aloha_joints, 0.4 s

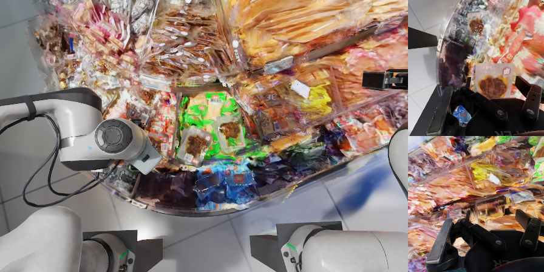R joints -3 -64 -9 -159 -5 126 -7, 349 -370 1295, 50 0 -87, 1 100 1, 88. L joints -94 -52 92 -165 94 128 9, 322 189 936, 19 3 -98, 98 -3 19, 88. Camera 78 9 1852, 28 -1 -96, -4 -100 0
[-1.635, -0.908, 1.611, -2.880, 1.648, 2.236, 0.152, 1.00, -0.046, -1.116, -0.160, -2.776, -0.079, 2.199, -0.114, 1.00]

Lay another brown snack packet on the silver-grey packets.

[-1.654, -0.900, 1.635, -2.876, 1.689, 2.253, 0.141, 1.00, -0.046, -1.116, -0.160, -2.776, -0.079, 2.199, -0.114, 1.00]
